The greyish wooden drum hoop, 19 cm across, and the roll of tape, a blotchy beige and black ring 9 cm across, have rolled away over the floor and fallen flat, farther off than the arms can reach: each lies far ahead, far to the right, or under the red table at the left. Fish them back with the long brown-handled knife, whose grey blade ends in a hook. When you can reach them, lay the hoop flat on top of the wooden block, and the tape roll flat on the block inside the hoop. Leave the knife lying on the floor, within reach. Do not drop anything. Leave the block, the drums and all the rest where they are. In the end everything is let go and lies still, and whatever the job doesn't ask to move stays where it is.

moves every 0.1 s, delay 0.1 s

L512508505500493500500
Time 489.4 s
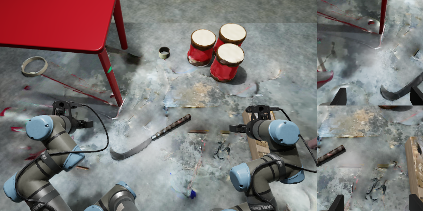C560 R589714347500589547600501500088 L409711353503588548600498497087

L524517510499486499500
L538526515499479498500
L541529516499477498500
L545531517499475498500
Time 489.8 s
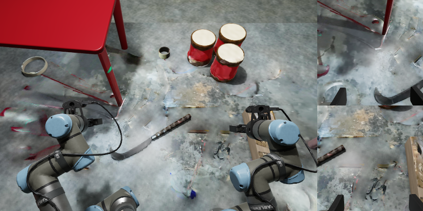C560 R589714347500589547600501500088 L418717357496588547599497515087

L545531518498475498500
L545531518498475498495
L544532518499475498495
L544531517499475498494
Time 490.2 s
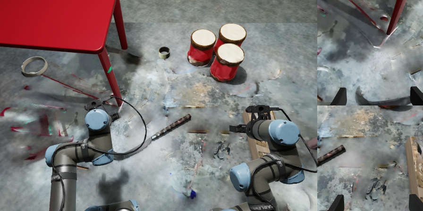C560 R589714347500589547600501500088 L434729363483589542589495545085

L545530518499474498500
L545529518499475498500
L545530517499475499500
L544531517499475498500
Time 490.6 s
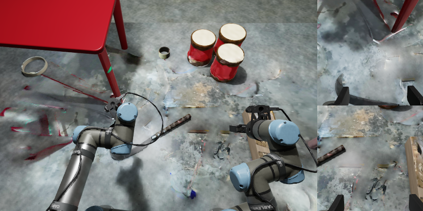C560 R589714347500589547600501500088 L450740369473590534570494572081

L545531517498475498500
L545531517498475498500
L545530517498475499500
L545531517499475499495
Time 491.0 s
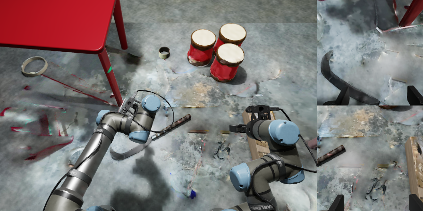C560 R589714347500589547600501500088 L466751375466592522544495590081

L545531517499475498495
L545531517499475498494
L546531517499474498500
L546531517499475498500
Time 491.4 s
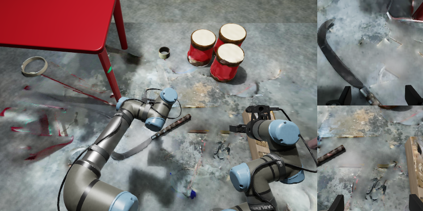C560 R589714347500589547600501500088 L483762381463593509513495599076

L546531516498475498500
L546531517498475498500
L546531517498475499500
L546531517499475499500
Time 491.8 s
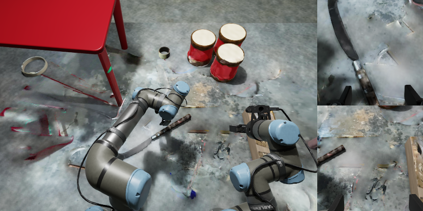C560 R589714347500589547600501500088 L499773387465593495480497598075

L546531516499475498500
L540528514499478498495
L534524512499481498495
L519514506499490500495
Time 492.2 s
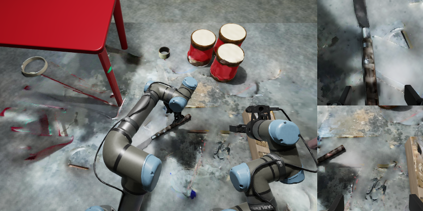C560 R589714347500589547600501500088 L515784393470594484452499588072

L509506502500496500500
hold
hold
hold
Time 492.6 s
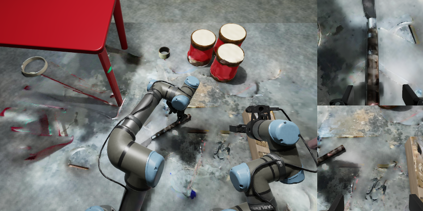C560 R589714347500589547600501500088 L518786394471594482447500585070

hold
L498514497
L494529494
L491542490
L489544490
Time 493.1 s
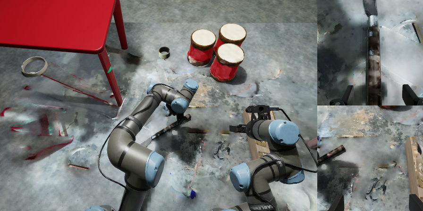C560 R589714347500589547600501500088 L517793392471594482447500585070

L489541491500500500492
L489538493500500500492
L490531495499500500489
L491526496499500500495
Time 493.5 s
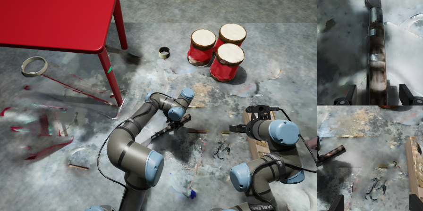C560 R589714347500589547600501500088 L514807389471594483447500585062

L495514498499500500460
L497508499500499500460
L499502500500499500460
L499502500500499500460
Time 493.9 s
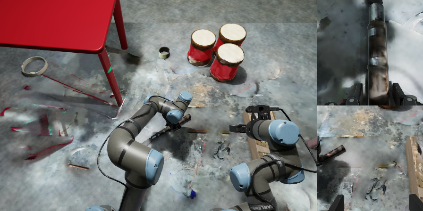C560 R589714347500589547600501500088 L512812388471594482447500585038

L500501500500500500468
L500500500500500500468
L499500500500500500468
hold
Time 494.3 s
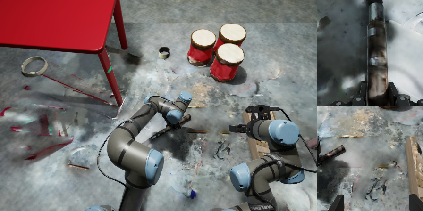C560 R589714347500589547600501500088 L512812388471594482447500585032

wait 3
L501484499495501499490
L503468498490503497490
L515460496487513495490
L525464493487522493490
L532474491488529492490
